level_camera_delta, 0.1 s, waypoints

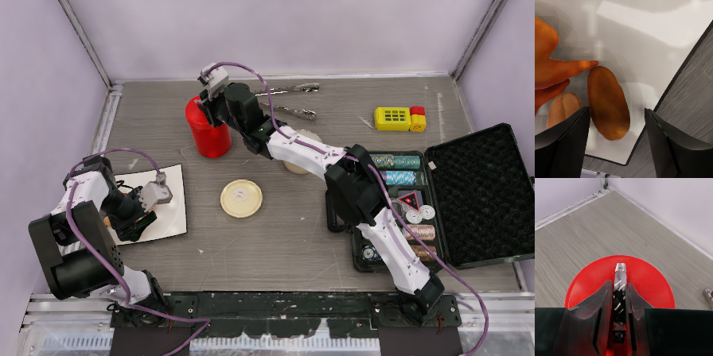R -192 760 670, -71 15 68, 69 -1 72, 11. L -375 909 383, 22 97 9, 49 -3 -87, 50. Camera 943, -3 86 50, 100 3 0

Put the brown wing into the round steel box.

R504521496492501494489 L500498504502500500450
